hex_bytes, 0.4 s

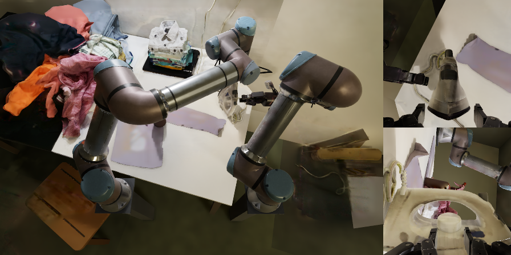R 252 944 668, -100 -8 -1, 8 -97 -21, 40. L 185 828 685, 0 100 0, -99 0 -14, 69. Camera 1053, -2 88 47, 100 2 0

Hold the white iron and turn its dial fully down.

8008008008008008005BF8008027FE800800800A8C
